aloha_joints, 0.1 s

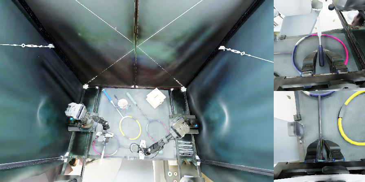R joints 38 26 17 -50 31 85, -238 -36 15, 6 54 -84, 99 -11 0, 7. L joints -10 5 58 -73 52 145, -199 263 46, -77 6 -64, 8 100 -1, 17. Camera -234 -14 1242, 45 -1 -89, 2 -100 2
[-0.176, 0.081, 1.019, -1.276, 0.903, 2.532, 0.29, 0.656, 0.447, 0.295, -0.870, 0.545, 1.480, 0.12]

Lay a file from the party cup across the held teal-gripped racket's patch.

[-0.180, 0.082, 1.020, -1.266, 0.893, 2.523, 0.00, 0.656, 0.447, 0.295, -0.870, 0.545, 1.480, 0.00]
